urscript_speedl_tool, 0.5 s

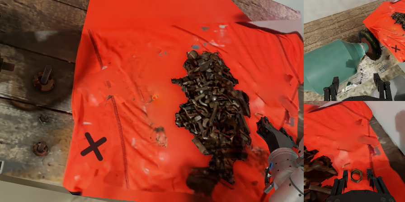R 574 691 361, 35 56 75, 91 0 -42, 40. L -177 428 198, 39 58 71, 88 -2 -47, 72. Camera 727, 34 83 44, 92 -38 0

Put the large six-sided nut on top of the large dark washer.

speedl(in_tool([-0.018, 0.000, 0.015, 0.00, 0.01, 0.01]), a=5) # right
rq_move(134) # right
speedl(in_tool([0.000, 0.000, 0.000, 0.00, 0.00, 0.00]), a=5) # left
rq_move(0) # left
